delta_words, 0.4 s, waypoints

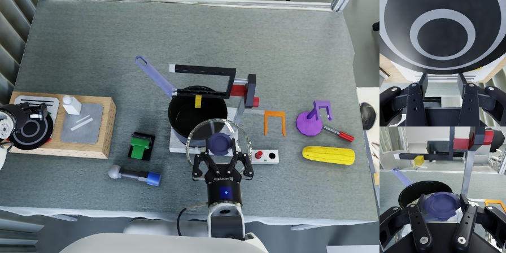R 75 750 242, -1 25 97, 100 0 1, 62. L -475 893 406, 5 78 63, -100 0 7, 50. Camera 988, 0 93 36, 100 0 0

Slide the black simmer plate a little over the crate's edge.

R right 63 down 2 near 18 cw 2 close 40 L left 4 down 4 near 14 tipnear 1 close 1
